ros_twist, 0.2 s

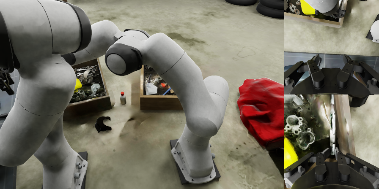R 340 337 83, -19 -8 -98, -98 3 19, 18. L 292 503 273, 0 0 -100, -94 -34 -1, 70. Camera -356 -4 794, 70 -10 -71, -14 -99 0

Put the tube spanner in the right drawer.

right_twist: {linear: {x: -0.001, y: 0.000, z: 0.002}, angular: {x: -0.02, y: 0.02, z: 0.02}}
right_gripper: {position: 0.000}
left_twist: {linear: {x: 0.000, y: 0.000, z: 0.000}, angular: {x: 0.00, y: 0.00, z: 0.00}}
left_gripper: {position: 0.070}
